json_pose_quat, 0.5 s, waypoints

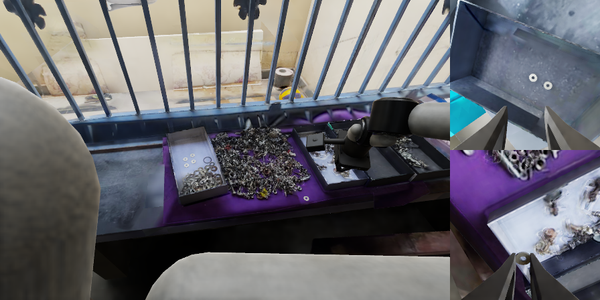R 454 -251 80, 17 -8 -98, 96 -22 18, 13. L 387 542 131, 32 14 -94, -49 -83 -29, 34. Base. Camera 62 61 549, 69 1 -72, 2 -100 1
{"right": {"position": [0.454, -0.251, 0.080], "rotation": [0.084, 0.781, 0.617, 0.040], "gripper": 0.013}, "left": {"position": [0.387, 0.542, 0.131], "rotation": [0.112, -0.946, 0.274, -0.136], "gripper": 0.034}, "base": [0.000, 0.000, 0.000]}

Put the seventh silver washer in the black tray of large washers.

{"right": {"position": [0.517, -0.387, 0.077], "rotation": [0.144, 0.827, 0.541, 0.057], "gripper": 0.007}, "left": {"position": [0.388, 0.542, 0.131], "rotation": [0.112, -0.945, 0.274, -0.136], "gripper": 0.035}, "base": [0.000, 0.000, -0.001]}
